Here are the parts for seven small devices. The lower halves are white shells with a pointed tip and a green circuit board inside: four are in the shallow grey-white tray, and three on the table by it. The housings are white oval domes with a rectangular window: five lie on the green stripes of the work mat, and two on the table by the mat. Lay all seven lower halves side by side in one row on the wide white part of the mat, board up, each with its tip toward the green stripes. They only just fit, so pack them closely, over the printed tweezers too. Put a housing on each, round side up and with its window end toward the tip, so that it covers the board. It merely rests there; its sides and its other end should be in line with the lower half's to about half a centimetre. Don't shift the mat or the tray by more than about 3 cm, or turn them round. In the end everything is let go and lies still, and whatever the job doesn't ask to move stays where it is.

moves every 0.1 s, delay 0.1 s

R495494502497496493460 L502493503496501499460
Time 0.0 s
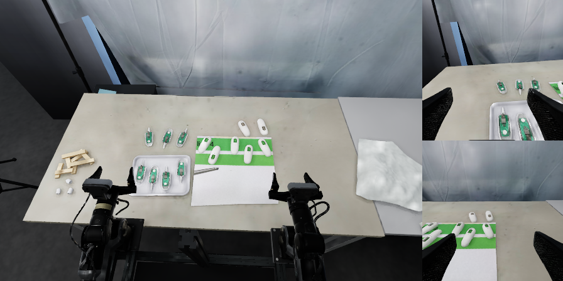C557 R564682333503521598600498497100 L413680345502511599600507497100

R491488504494492487460 L505487506492502498460
R484480508491485477464 L509478515486504497467
R479474512489481471483 L512473522483506496486
R474474519489476464494 L517473535479506495495
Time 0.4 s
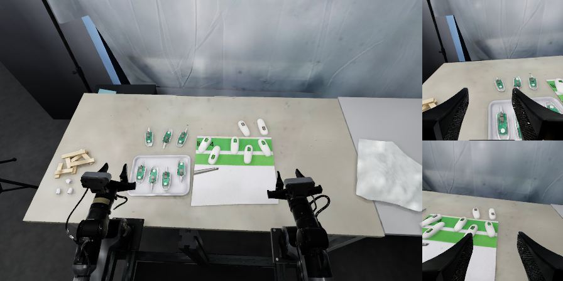C557 R560677335495530595598481512051 L415675348505524597600505494054

R471475523489474461500 L520476544477507495500
R467479528490472460500 L525485557475507496500
R464482531491471461500 L529493565474506497500
R460489533493469461500 L534507570473505497500
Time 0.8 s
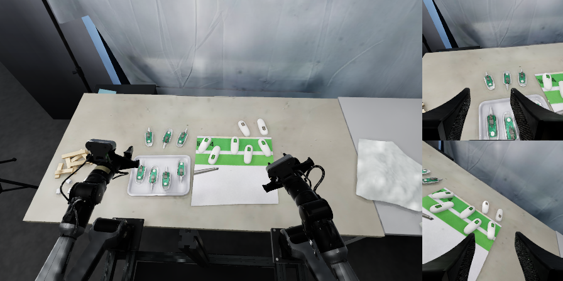C557 R550668343483547586574448543050 L423669365514549586599499484053

R455493534494468462500 L536517571474505498500
R450500534495467464500 L538530567476504500500
R447505534495467464500 L539538564477504501500
R444512532497466464500 L540548557478503500500
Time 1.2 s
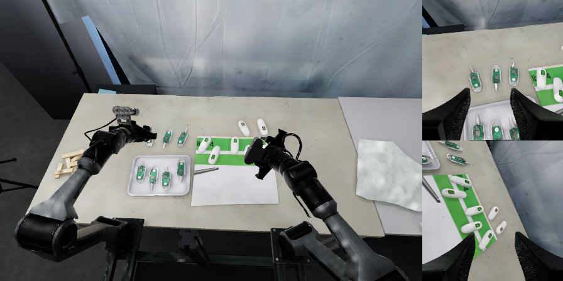C557 R535667355475563574528432567050 L436679388517572567598495480053

R441517530498466464500 L540553552479503501500
R437524527499465465500 L540561544480503502500
R436529523500464466500 L540564538481502502500
R434535518500463467500 L536563530483502501500
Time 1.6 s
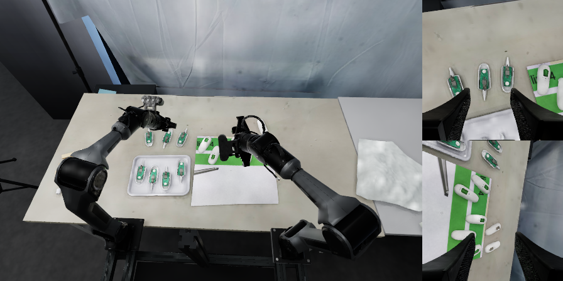C557 R514674365475576560474435571050 L449699404516586548597495476053

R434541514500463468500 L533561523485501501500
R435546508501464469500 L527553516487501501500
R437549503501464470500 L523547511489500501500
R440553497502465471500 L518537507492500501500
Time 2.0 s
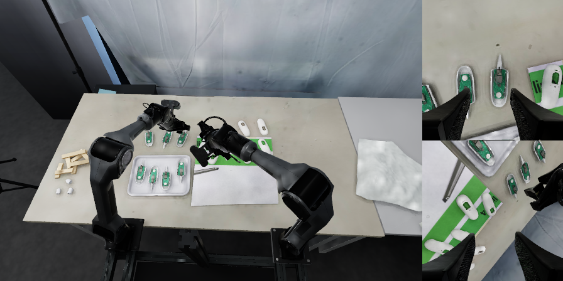C557 R492689369479585549428453551050 L457719410514593534597494475053

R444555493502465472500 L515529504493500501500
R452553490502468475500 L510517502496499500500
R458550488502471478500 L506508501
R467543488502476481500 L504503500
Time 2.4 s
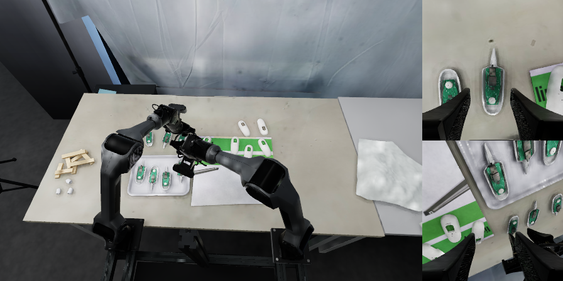C557 R474707367485590542405475519050 L460726411513595530597495475053

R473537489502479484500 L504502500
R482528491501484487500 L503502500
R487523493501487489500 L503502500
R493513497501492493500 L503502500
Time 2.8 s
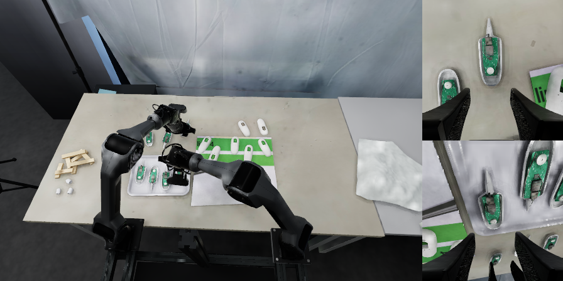C557 R465717363489591540401488500050 L460726411513595530597494475053

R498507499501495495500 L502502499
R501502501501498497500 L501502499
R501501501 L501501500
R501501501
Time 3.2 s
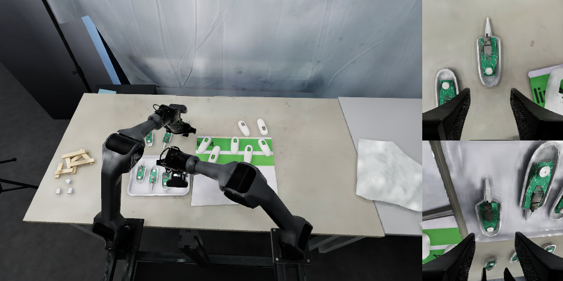C557 R465718363490591539401490497050 L461726411513595529597494476053

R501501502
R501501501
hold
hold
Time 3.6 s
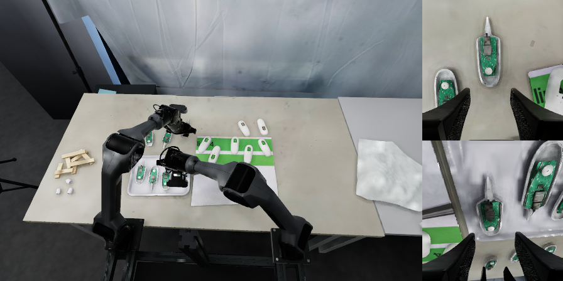C557 R465719363491591540400492496050 L461726411513595529597494476053

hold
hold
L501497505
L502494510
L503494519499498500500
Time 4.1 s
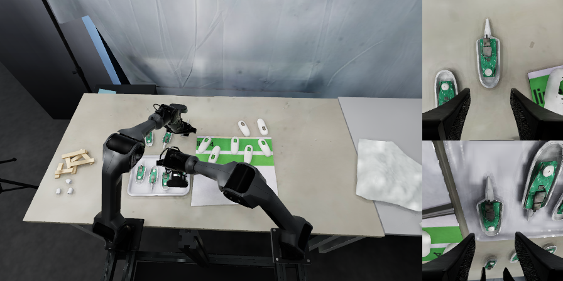C557 R465719363491591540400492496050 L462725412513595529597494476053

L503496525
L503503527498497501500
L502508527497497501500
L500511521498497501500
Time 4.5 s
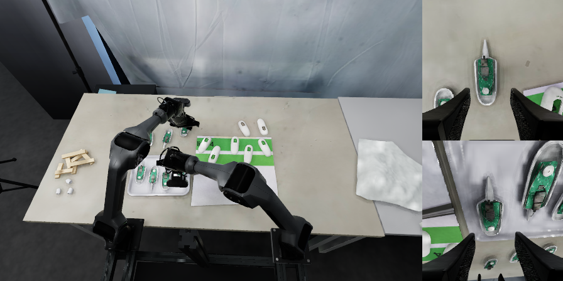C557 R465719363491591540400492496050 L465725421513595528597494478053

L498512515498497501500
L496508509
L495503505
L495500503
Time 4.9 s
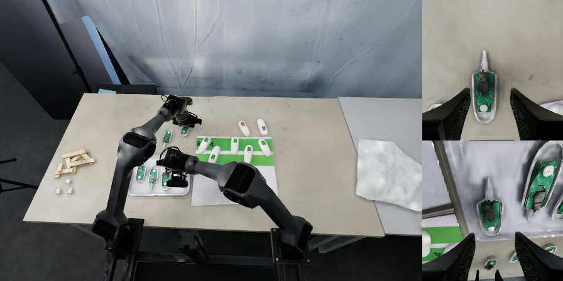C557 R465719363491591540400492496050 L466729424512596527598494480053

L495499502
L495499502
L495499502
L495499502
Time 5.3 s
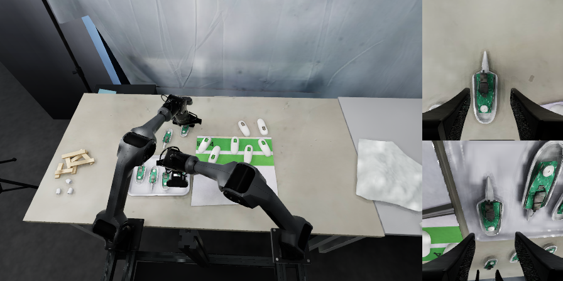C557 R465719363491591540400492496050 L465729424512596527598494480053

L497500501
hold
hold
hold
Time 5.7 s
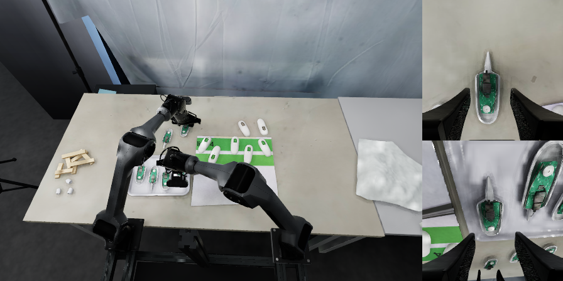C557 R465719363491591540400492496050 L465729425511596527598494481053

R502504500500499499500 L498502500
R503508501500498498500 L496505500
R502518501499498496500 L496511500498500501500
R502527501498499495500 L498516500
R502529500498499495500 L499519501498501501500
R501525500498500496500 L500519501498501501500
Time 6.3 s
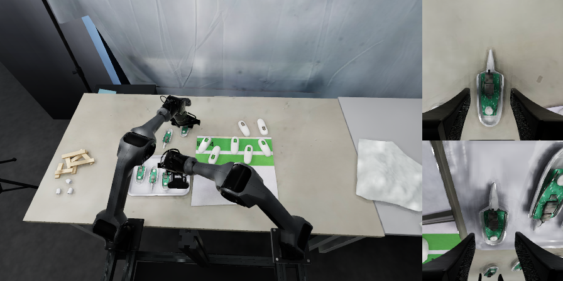C557 R466726363495592538400497494050 L463733424510596524598494482053

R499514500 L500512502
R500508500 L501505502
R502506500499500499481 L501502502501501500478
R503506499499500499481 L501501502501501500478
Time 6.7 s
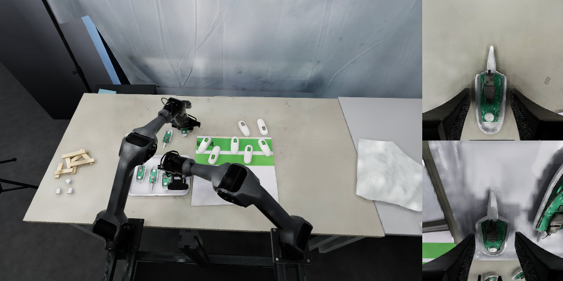C557 R465728363496593538400498494041 L463736424510597523598494482043

R503504499499500499490 L501501502501501500489
R502502500500500500495 L501500502501501500494
R502497500500500501495 L501500502501501500494
R502491500500500502495 L501500501501501500494
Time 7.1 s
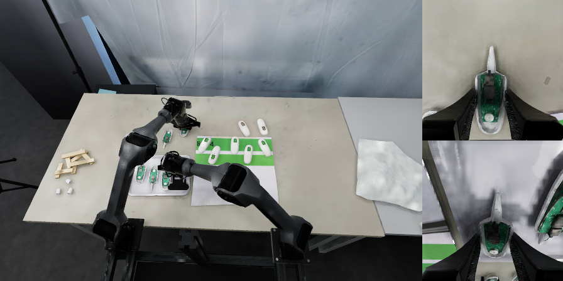C557 R465728363496593538400498494037 L463736424510597523598494482037

R505481499501501502505 L501500502501501500504
R506471500501501503500
R516469499501513503500
R527472497501525502500
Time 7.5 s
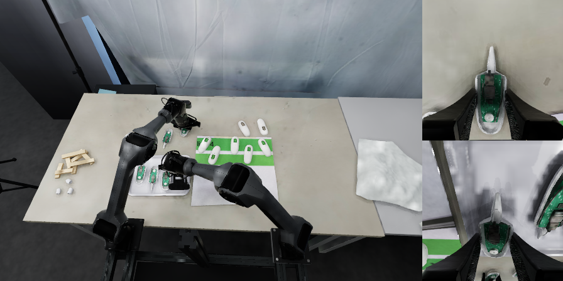C557 R467723363496592538400497495037 L464736424510597524598494482037

R542481495500539501500
R551487493500547501500
R555491493500551501500
R556492493500552501500
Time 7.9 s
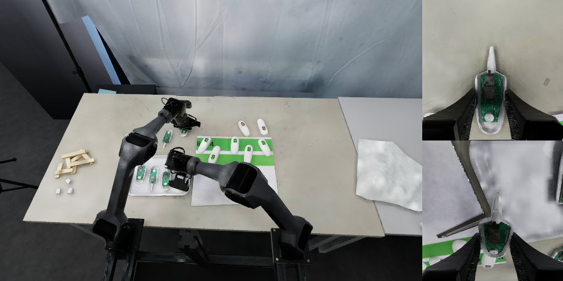C557 R480720359514593535408498540037 L464736424510597524598494481037

R556492493500552502500
R556493492501552504500
R555494489501553506500 L500494499
R554494488501553507500 L500488500501500499500
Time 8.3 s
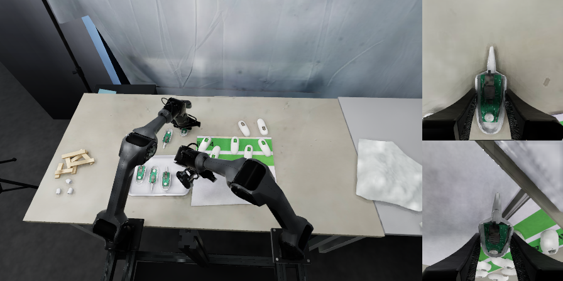C557 R498719357530592524444496583037 L464736424510597524598494481037

R553494488500553507500 L501478498502500499500
R552495488500553507500 L501467496503500499500
R551495488500552506500 L508464481502498499500
R551496487499552505500 L515466466501497499500
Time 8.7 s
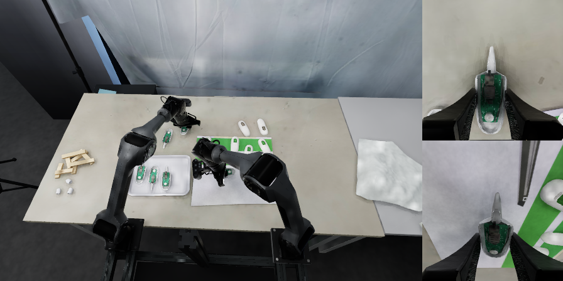C557 R515718353534594506499494600037 L464730424511596526598494481037

R549496487499552504500 L523477448499496499500
R549496487499553504500 L531486438500495498500
R548496487498553503500 L536491430500494497500
R548496488498553503500 L538492426501493497500
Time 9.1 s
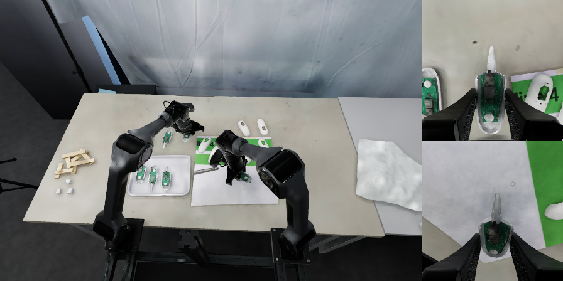C557 R531718350529595486554496584037 L471725404510596525599494484037

R547496488498552502500 L538492424501493497500
R547496488498552501500 L538492423501492497500
R546500488498551501500 L537493423500492497500
R545503488497551501500 L536494423500492498500
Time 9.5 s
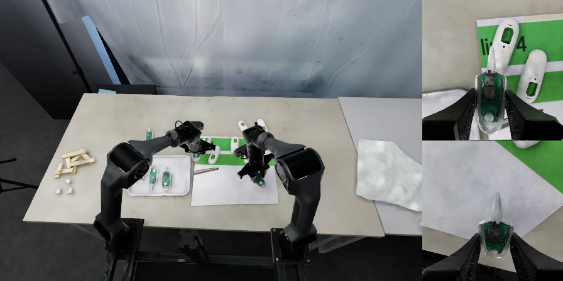C557 R548718347516594470591497541037 L483724378509596525599493490037

R536511490499542501500 L533497427500492498500
R527518494501534501500 L529500432500492498500
R514520499502520501500 L521510448500493498500
R506520501501511501500 L515519461500495498500
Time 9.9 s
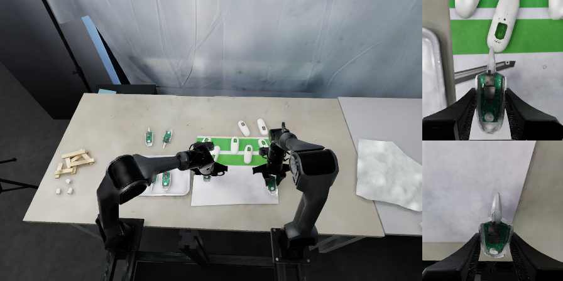C557 R559722344503593465600498503037 L493725355508596526600493496037

R501517501500505501500 L508521478500496499500
R499513500499503501500 L502521489
R499508500 L498518495499498502500
R499504500 L496514497499498503500
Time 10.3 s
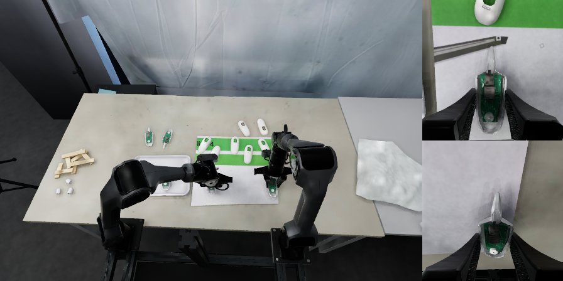C557 R560726344502593463600498501037 L496731350509596527600491498037

R499502501 L496508498
R499501501 L497504498
R499501501 L498501498
R499502501 L498500498
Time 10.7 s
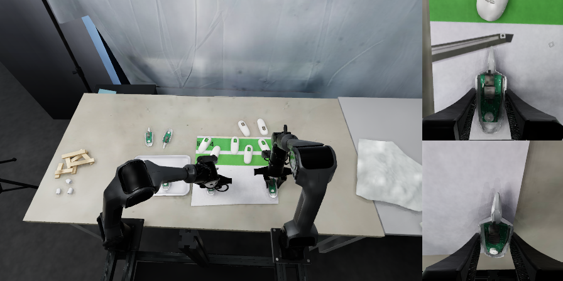C557 R560726344502593463600498500037 L495733350507596526600493499037

L498500498
L498500498
L498500499
L498500499
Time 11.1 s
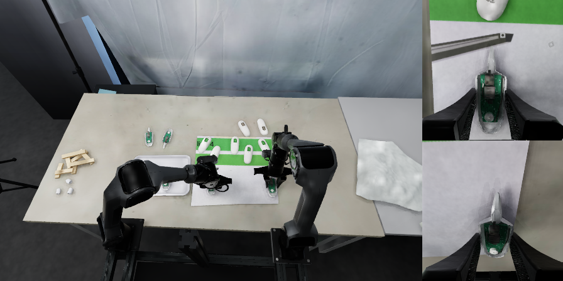C557 R560727344501593464600499499037 L495733350507596526600493500037

hold
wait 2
R500502500 L499501498
R500504500498500500500 L498502496
R500504500 L498502496
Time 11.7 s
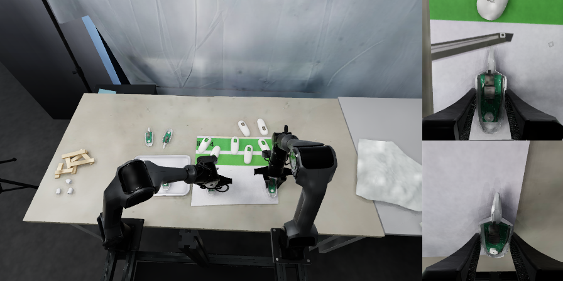C557 R560728344501593463600499499037 L495733349507596526600493500037

R500502501 L498503497499501501500
R500500502500500500514 L499502499
R500499503500500500512 L499502500
R500499503500500500507 L500502500
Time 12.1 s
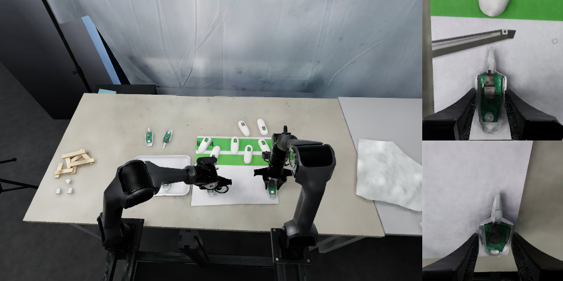C557 R560728344501592461600499499048 L495734349506596526600493500037

R500499502
L500501500499500500514
L500501500499500500512
L500501499500500500507
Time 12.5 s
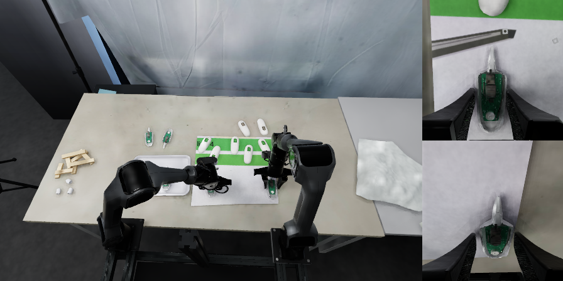C557 R560728344501593462600499499048 L495734349506596526600494499048

hold
L500496500500500499500
L500491500501500498500
R500495500502500500500 L498481501501500497500
R500490500504500500500 L497471502502500496500
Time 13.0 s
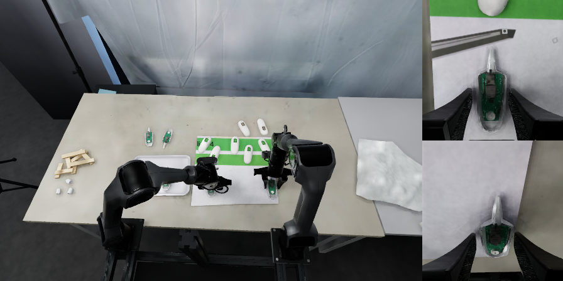C557 R560728344501592462600499499048 L495733349507596527600493499048

R498481500506500500500 L484471512501499497500
R495473499507500500500 L470475521500497499500
R480475499507499500500 L454485531499496501500
R465479498507499501500 L445491537499495501500
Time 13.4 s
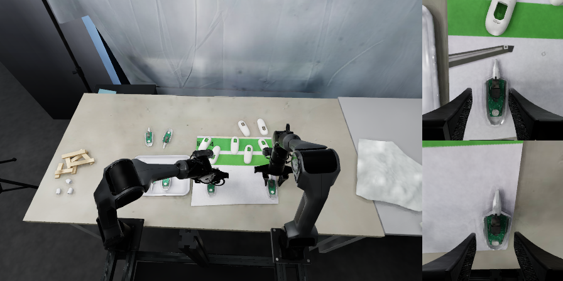C557 R558721345501595469600499498048 L489725355510596528599490500048

R447487498508499501500 L438495543499495501500
R437492499509499501500 L435496547500495500500
R427496501511499501500 L435496550500495500500
R420497506514499502500 L435495551501496499500
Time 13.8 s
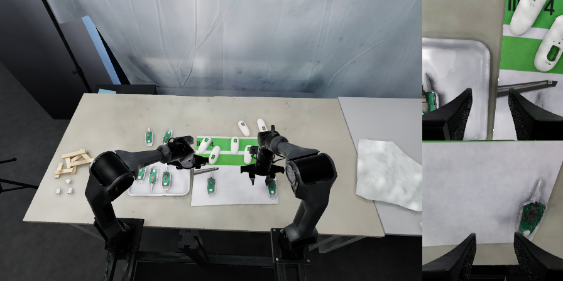C557 R540719344503597474600498501048 L467725370505597525599493508048

R415498508515500503500 L435495551501496499500
R413499508515500503500 L436496553501496500500
R412501507515500503500 L436498554500496500500
R412501506515500503500 L435499552499496500500
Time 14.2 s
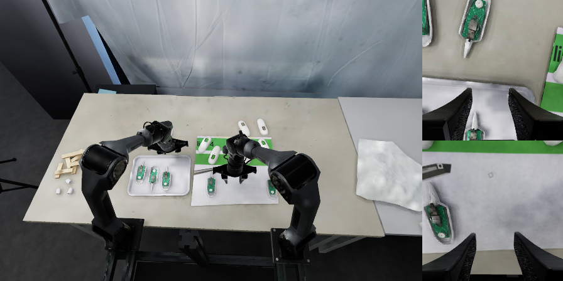C557 R512718345501599488600499502048 L446724389504596526599492513048

R414501507515499503500 L439501546498496501500
R415500507515499503500 L444503541498496501500
R416500507515499503500 L454507533498496501500
R417500507514498502500 L461510528499497500500
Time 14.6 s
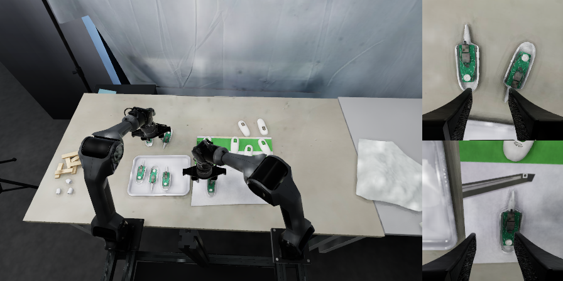C557 R483719348499600504600501503048 L427725404502597524598494519048

R424500506513498502500 L472512520
R432500503512498501500 L479512514499498500500
R444502502510499500500 L489507508
R452504502509499500500 L495502504
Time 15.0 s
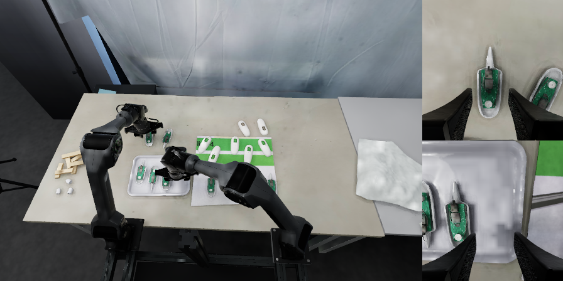C557 R459720349497599516600502505048 L419730410501597523598494521048

R465506502507499500500 L498499501
R474507502506499500500 L499498500
R486504502505499500500
R493500502503499500500
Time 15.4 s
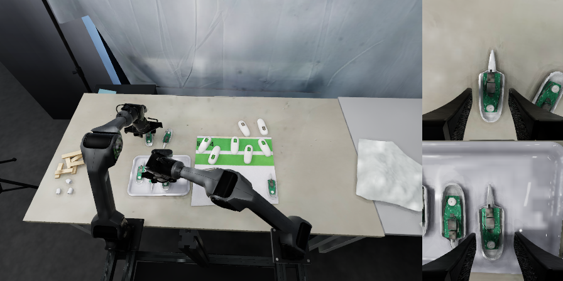C557 R449724350498598521600501505048 L419730410501597523598494521048

R497497501
R497496501
R498497501
R498497501
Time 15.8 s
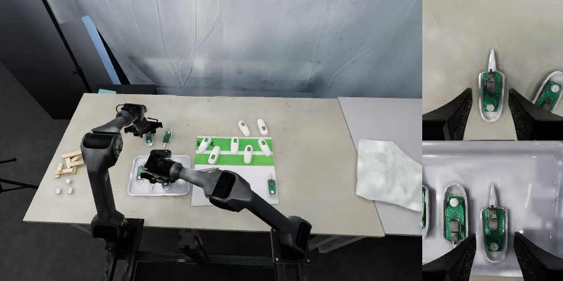C557 R449724350498598521600501505048 L418730410501597523598494521048

R498497501
R498497501
R498498500
R498498500
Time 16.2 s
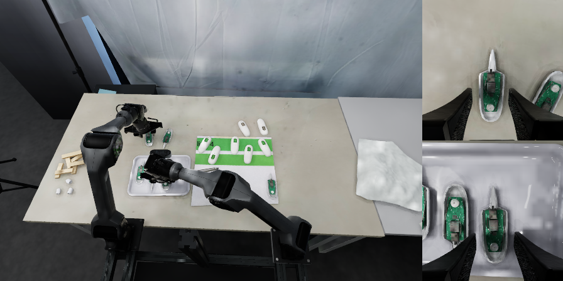C557 R449724350498598522600501506048 L418730410501597523598494521048

hold
hold
hold
hold
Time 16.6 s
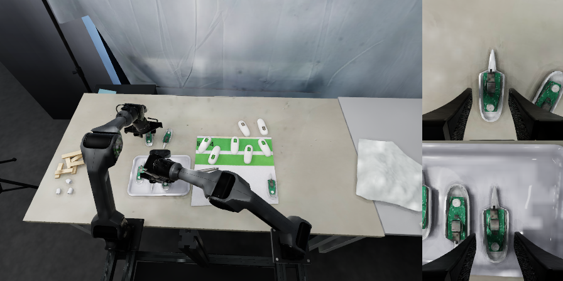C557 R449723350498597522600501506048 L419730410501597523598494521048

R501507500500500499500 L501507501499501500500
R501515499499500498500 L503515501497502500500
R501520499499500497500 L502519500496502500500
R502523499499500496500 L501522498496501500500
R502517499 L500516498497500500500
R501510500 L500510499
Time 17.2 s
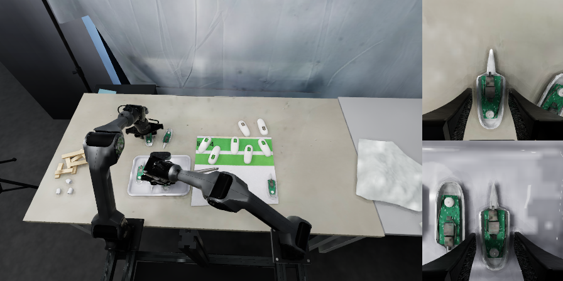C557 R449729350501598521600498506048 L419735410501598519598495520048

R500504500500500500483 L500505500499500500483
R500502500500500500483 L500504500500500500483
R501502500500500500491 L500503500500500500491
R501501500500500500495 L500503500500500500494
